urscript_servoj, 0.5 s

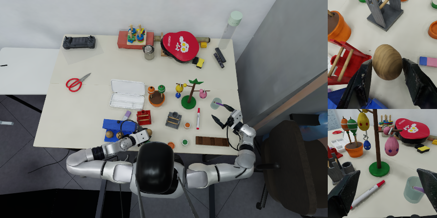R joints -35 -86 65 27 99 -31 61, 324 -279 151, 69 71 -17, 72 -70 -1, 82. L joints -14 94 -37 -56 -53 22 7, 204 81 79, 50 -61 -61, -86 -45 -26, 41. Camera -5 -18 1004, 35 2 -94, 6 -100 0
servoj([-0.6134, -1.5020, 1.1307, 0.4763, 1.7198, -0.5397, 1.0726]) # right
rq_move(1) # right
servoj([-0.2511, 1.6334, -0.6513, -0.9819, -0.9185, 0.3870, 0.1235]) # left
rq_move(129) # left

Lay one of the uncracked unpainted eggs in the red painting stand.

rq_move(0) # right
servoj([-1.0003, 1.3780, -0.7187, -0.7967, -0.9874, 1.0900, -0.4713]) # left
rq_move(255) # left
